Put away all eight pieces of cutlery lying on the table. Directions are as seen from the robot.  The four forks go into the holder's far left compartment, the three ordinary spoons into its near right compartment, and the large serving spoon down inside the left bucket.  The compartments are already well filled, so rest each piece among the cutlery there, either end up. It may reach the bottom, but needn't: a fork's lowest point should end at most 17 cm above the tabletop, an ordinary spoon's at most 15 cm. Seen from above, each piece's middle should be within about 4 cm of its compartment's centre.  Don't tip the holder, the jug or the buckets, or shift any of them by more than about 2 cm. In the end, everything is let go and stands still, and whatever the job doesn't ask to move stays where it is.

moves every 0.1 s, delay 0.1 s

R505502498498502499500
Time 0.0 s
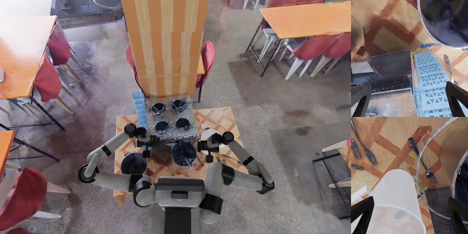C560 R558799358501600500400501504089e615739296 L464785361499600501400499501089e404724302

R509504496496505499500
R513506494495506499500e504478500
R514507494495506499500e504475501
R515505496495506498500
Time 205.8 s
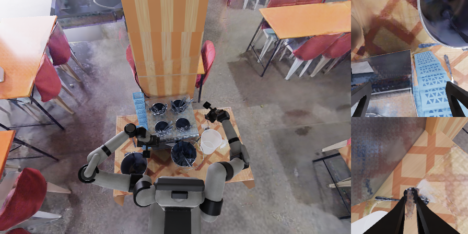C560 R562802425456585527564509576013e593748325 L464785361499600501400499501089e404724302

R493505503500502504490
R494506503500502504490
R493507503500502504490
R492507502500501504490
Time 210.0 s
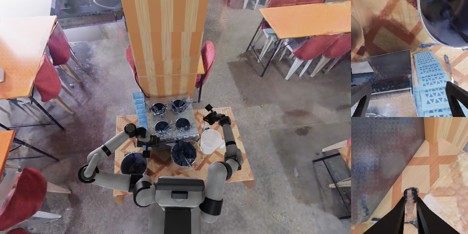C560 R562814428441573533566521572013e587757326 L464785361499600501400499501089e404724302

R511501498500500503490
R510501497500500503490
R511499497501499504490
R515499497502499504490
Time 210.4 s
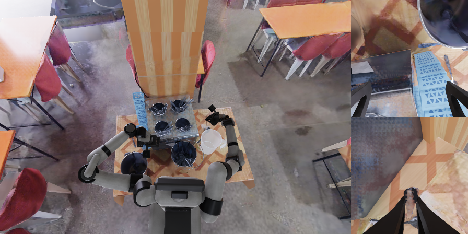C560 R566813428437570534564522573013e588756325 L464785361499600501400499501089e404724302

R515501496501500503490
R513501495501499504490
R514500494502499504490
R516501494502499503490
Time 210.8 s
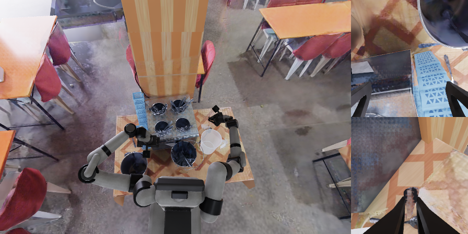C560 R571813427434567535563523575013e590756323 L464785361499600501400499501089e404724302

R513501494
R511500495501499503490
R512499494502498503490
R515500492502498503490
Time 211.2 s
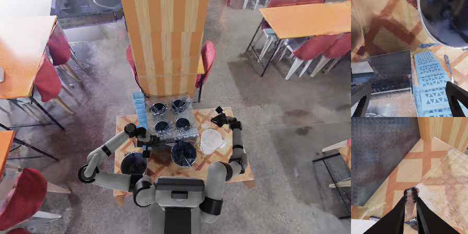C560 R576813425432564535561523576013e592757322 L464785361499600501400499501089e404724302

R511501493
R510501493502499502490
R510499492503499502490
R514500490503499502490
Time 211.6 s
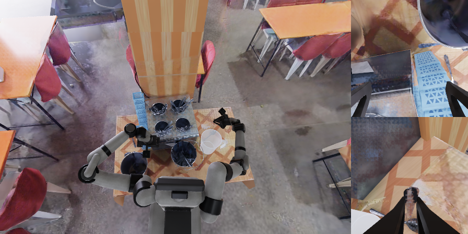C560 R580813423430562536559522578013e593757320 L464785361499600501400499501089e404724302

R510500492
R509500493502498501490
R508499492503498501490
R511499491503498501490
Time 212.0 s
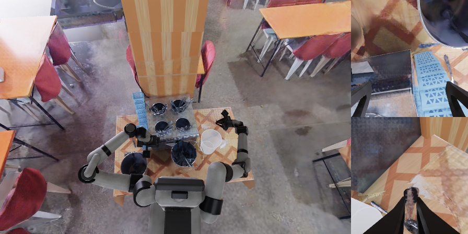C560 R584813420429560536557519580013e595758317 L464785361499600501400499501089e404724302

R510500491
R508499492502499502490
R507499492502499502490
R507500492502499501490
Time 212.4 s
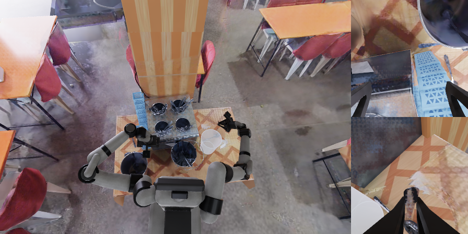C560 R588812417427558537556518581013e597758314 L464785361499600501400499501089e404724302

R506500493
R505498494502499501490
R505498494
R503499495
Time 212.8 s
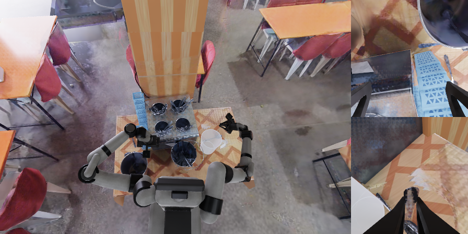C560 R590812414427557538555516582013e598759312 L464785361499600501400499501089e404724302

R503499496502499501490
R503498496
R504499495
R504500495
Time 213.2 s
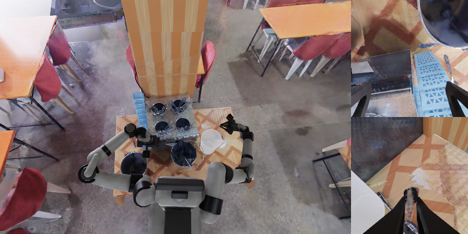C560 R591812413427556538554515583013e599759310 L464785361499600501400499501089e404724302

R503499495502500501490
R503498496
R503500495
R504500495501499501490
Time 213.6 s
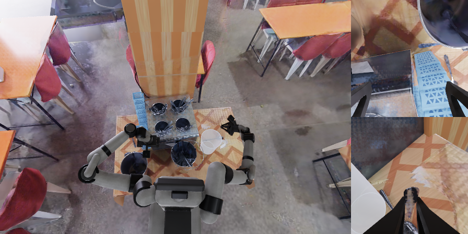C560 R592812411426555539554514583013e600760309 L464785361499600501400499501089e404724302

R504498496
R504498496502500501490
R504499496
R502501497
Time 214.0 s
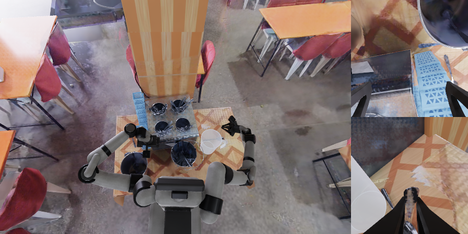C560 R594812410426554539553513583013e600760307 L464785361499600501400499501089e404724302

hold
R500498500
hold
hold
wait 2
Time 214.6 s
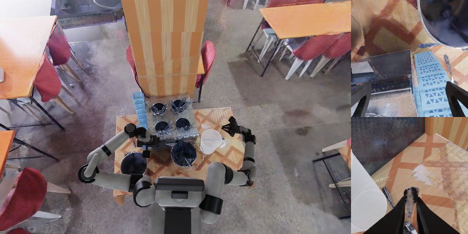C560 R594812409426554539553513584013e601760307 L464785361499600501400499501089e404724302

hold
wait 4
R504500495501500501490
R507499491502500501490
R511501488502500501490
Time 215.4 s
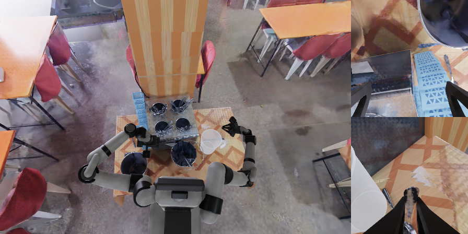C560 R595811409425553540553512584013e601761306 L464785361499600501400499501089e404724302

R510502487502499501490
R506502490
R505502490501500501490
R505500489502500502490
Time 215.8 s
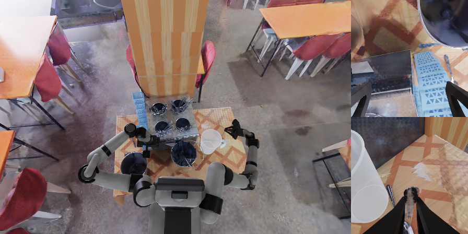C560 R598811405424551542553510584013e602762302 L464785361499600501400499501089e404724302

R508502487502500502490
R509504485502500501490
R506503488
R506502488501500501490
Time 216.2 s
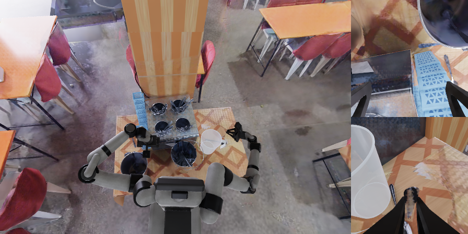C560 R601811400424547544553508584013e603763297 L464785361499600501400499501089e404724302

R505501487502501502490
R507502485502501502490
R506505484501500501490
R505504488501500501490
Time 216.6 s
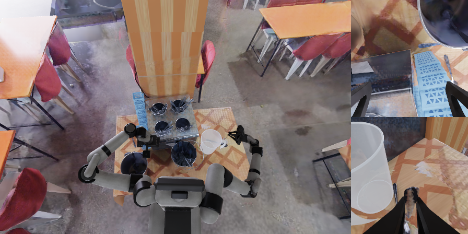C560 R604811395423544547554506584013e604764292 L464785361499600501400499501089e404724302

R504501488502500501490
R504501487
R505503484501501501490e504499486
R505503484502501501490
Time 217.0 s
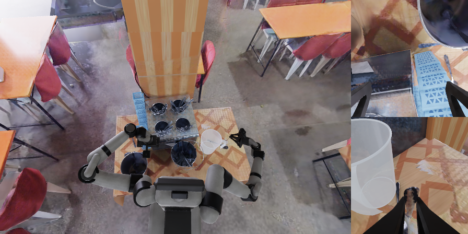C560 R605811391423542548555504584013e604765288 L464785361499600501400499501089e404724302

R505503488
R504502489501501500490
R503501487502501501490
R504502485
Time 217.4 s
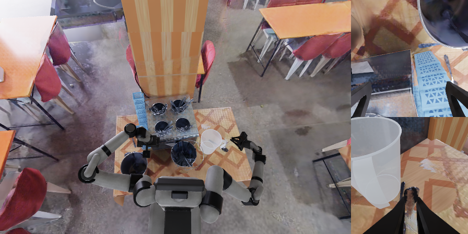C560 R607811386423540550555502583013e605766283 L464785361499600501400499501089e404724302

R503505484501501501490
R501504488
R501502488
R500501486501501500490
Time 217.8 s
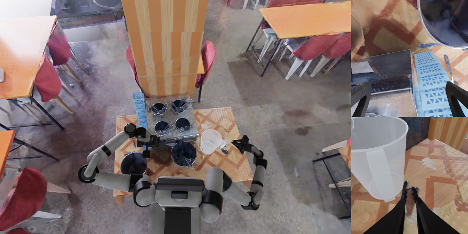C560 R608811380424538552556500583013e604767278 L464785361499600501400499501089e404724302

R501502485502501500490
R501505483
R500504488
R500501489501501500490
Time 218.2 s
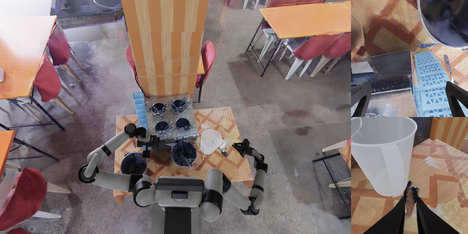C560 R609811375424538553557499582013e603768272 L464785361499600501400499501089e404724302

R497501487
R498502484501501501490e498500483
R498504483501501501490
R499504489
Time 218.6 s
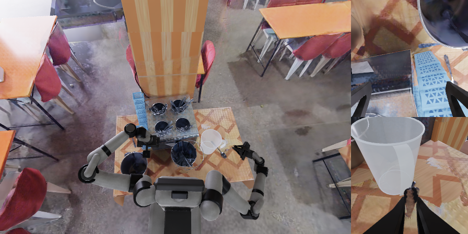C560 R608811370424536554557497582013e602768267 L464785361499600501400499501089e404724302

R499502491
R497500489
R497501486500502500490
R496504485
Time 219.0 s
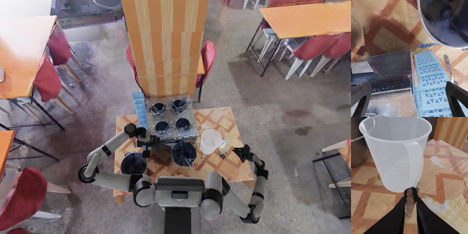C560 R607811366425537555557495582013e601768263 L464785361499600501400499501089e404724302

R497504489
R498503491
R497501492e489508491
R496501491500501500490e487510491
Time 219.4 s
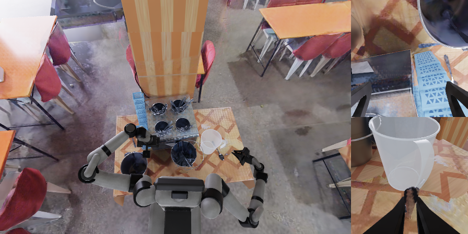C560 R606811362425536556558495581013e599769258 L464785361499600501400499501089e404724302

R495504490
R496503491
R497504492
R498503493
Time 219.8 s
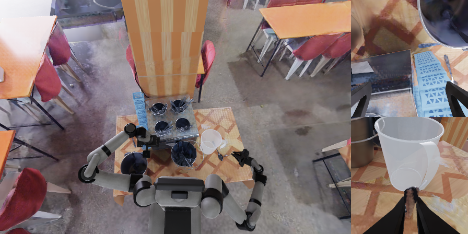C560 R604810359426536557559494581013e596771255 L464785361499600501400499501089e404724302

R497503493e490508495
R497503494e489509496
R497503495
R498501496
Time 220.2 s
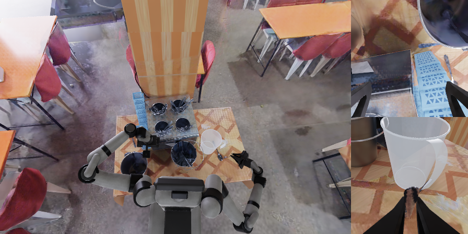C560 R603811357426536556559495581013e593773253 L464785361499600501400499501089e404724302

R497501495499500499490
R497503494
R497504494e490507497
R498504495e489508497
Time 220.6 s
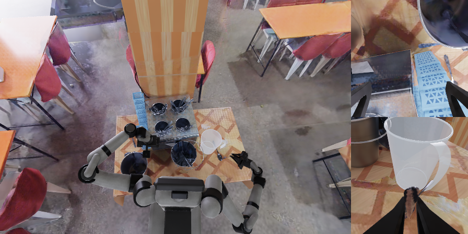C560 R602811355426537556558494581013e592773252 L464785361499600501400499501089e404724302

R497503495
R497500497
R497501496499500499490
R498504496
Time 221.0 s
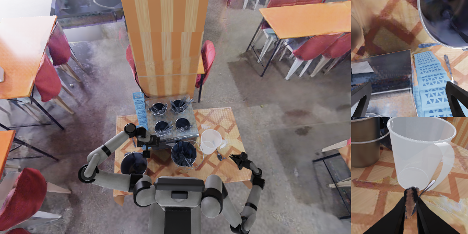C560 R601810354426537556558494581013e589775251 L464785361499600501400499501089e404724302

R500504497
R501503499
R501503499
R501503499
R501503499
R501503499
R501502499
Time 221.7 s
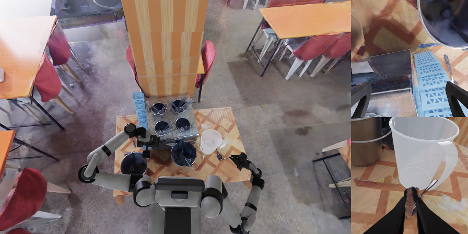C560 R600811353426538556558494581013e589775250 L464785361499600501400499501089e404724302

hold
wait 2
R501498505
R503496511500499499490
R504494515
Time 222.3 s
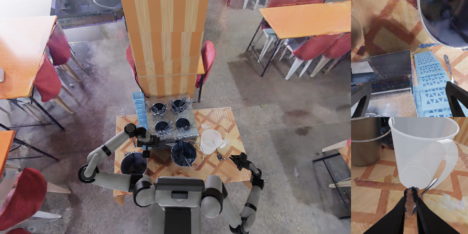C560 R601811354426538556559495581013e589775251 L464785361499600501400499501089e404724302

R504492516500498498490
R504492516
R504493516500498498490
R504493516
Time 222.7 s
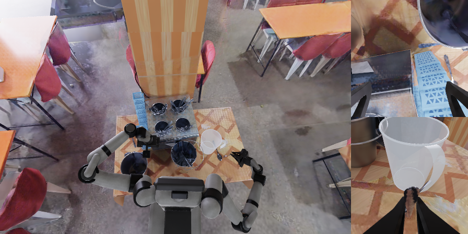C560 R603809359426539555558494582013e592774255 L464785361499600501400499501089e404724302

R504493515501498498490
R503492514
R503492514500498498490
R503491515
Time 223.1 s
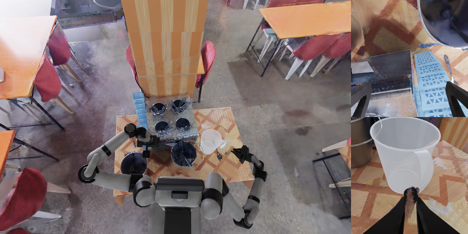C560 R604807364426540554556493582013e595773259 L464785361499600501400499501089e404724302

R503491516500498498490
R503491515
R503492515500499498490
R503491515500498498490e513488512
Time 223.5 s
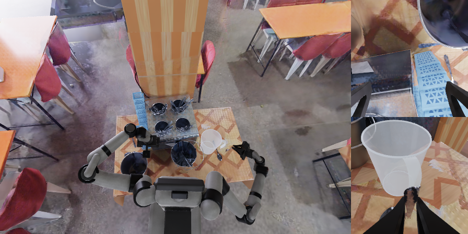C560 R605804369426542553555493583013e598771264 L464785361499600501400499501089e404724302

R503492514e514487512
R503490515
R501488515501499499490
R500488516501498499490
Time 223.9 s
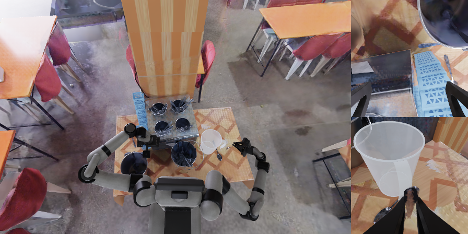C560 R606802373426544550553493585013e602768268 L464785361499600501400499501089e404724302

R501487516
R500487515500499499490
R501488515500499498490e510487512
R501489515e511486513
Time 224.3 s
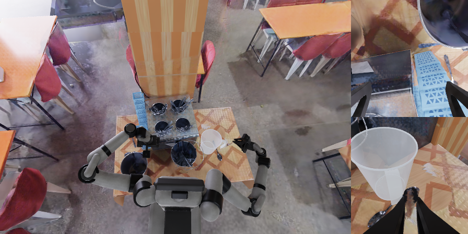C560 R606798379425545549551492586013e604766272 L464785361499600501400499501089e404724302

R501489514501499499490
R499488514500498499490
R498487514
R497485514501498500490
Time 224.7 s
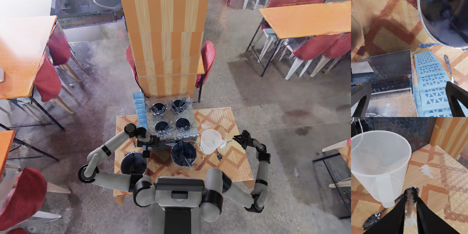C560 R606796383425547547550492587013e607762276 L464785361499600501400499501089e404724302

R497486514501498500490
R496487513
R497486514500498499490
R496486514
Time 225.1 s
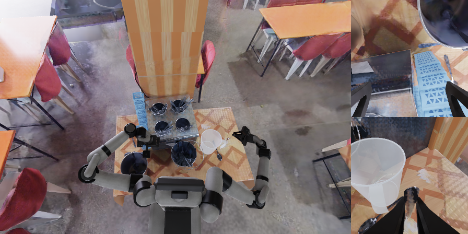C560 R605792388424547545548492588013e609759280 L464785361499600501400499501089e404724302

R498487513
R497487511500499499490
R495488510499498500490e506486511
R494487511e506486511
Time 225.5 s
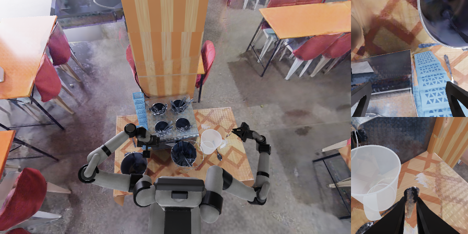C560 R603788392423547543546493589013e610756284 L464785361499600501400499501089e404724302

R495485512500498499490
R495485512
R494485511500498500490
R494486511
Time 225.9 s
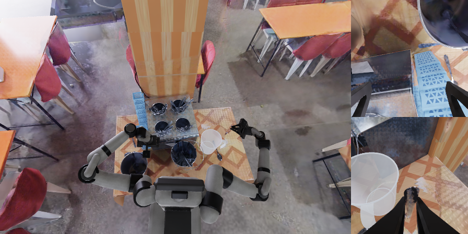C560 R600784396422548541543494590013e612752288 L464785361499600501400499501089e404724302

R495488510500498500490
R494487509
R493487509500498499490
R492487509500498499490
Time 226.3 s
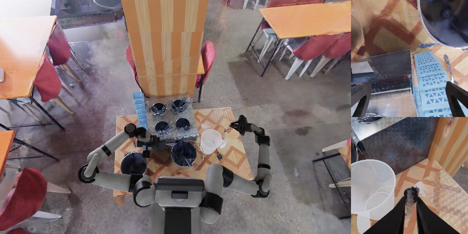C560 R599780399422548539542495591013e612750292 L464785361499600501400499501089e404724302

R491487509500497500490
R491487508
R491487508499498500490e501489509
R491488508e501488510
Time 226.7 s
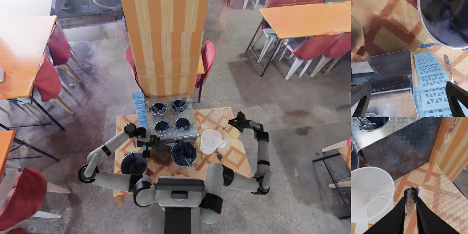C560 R595776402420549536539496592013e612748295 L464785361499600501400499501089e404724302

R492487509500498500490
R493485509
R492485508500498500490
R489489506
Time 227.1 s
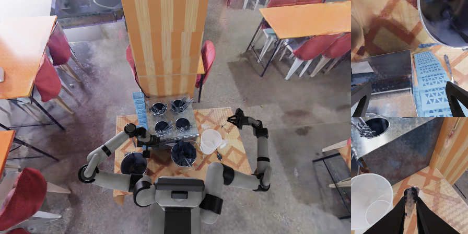C560 R592772405420549534537497593013e612745299 L464785361499600501400499501089e404724302

R488488506500498500490
R490487507500498500490
R488487507
R488487507500497500490e499489510
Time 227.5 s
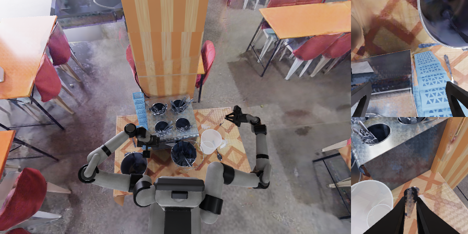C560 R588769407419549531535498594013e612743301 L464785361499600501400499501089e404724302

R490489506e500488509
R491486506500498500490
R491485506
R489486506500498501490
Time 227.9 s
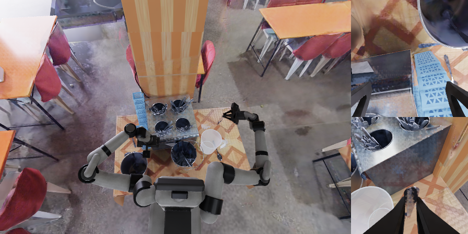C560 R584765409418550528532499595013e611740304 L464785361499600501400499501089e404724302

R487489505
R487489505499497500490
R489488505
R488487506500498500490
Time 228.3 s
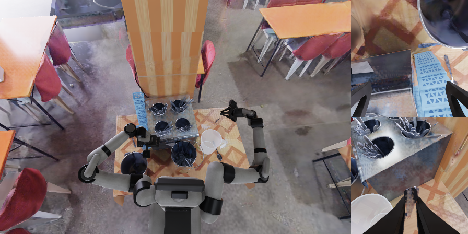C560 R579762411417550526530501595013e610739307 L464785361499600501400499501089e404724302

R489489505499498500490e498488508
R488489504e498488508
R490487504500498501490
R489485505
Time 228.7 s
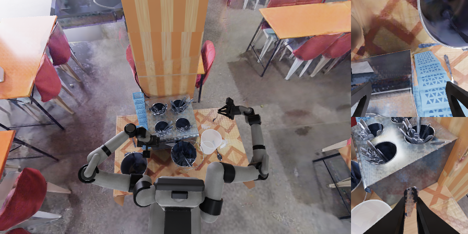C560 R575759413416550522527503596013e609736310 L464785361499600501400499501089e404724302

R487486505500498501490
R486490503499497500490
R486489504
R488488504499498500490e497488508
